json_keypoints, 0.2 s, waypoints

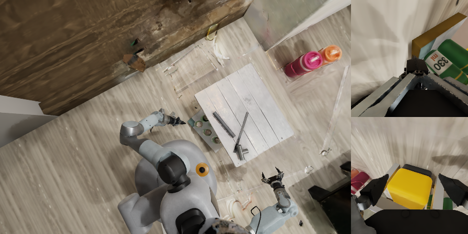R 534 -244 202, 32 43 -84, -93 -3 -37, 92. L 167 338 37, 60 -49 -64, 78 15 61, 0. Camera 93 363 1501, 2 4 -100, 88 -48 0
{"right": {"points": [494.9, -296.5, 303.3, 585.7, -242.7, 223.1, 481.5, -246.1, 181.5]}, "left": {"points": [95.1, 396.6, 113.0, 174.6, 339.4, 42.8, 159.0, 336.4, 30.6]}}

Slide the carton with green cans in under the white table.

{"right": {"points": [495.1, -296.6, 303.4, 585.8, -242.7, 223.2, 481.7, -246.2, 181.6]}, "left": {"points": [95.4, 362.4, 108.6, 176.3, 303.2, 41.9, 161.3, 300.5, 29.0]}}
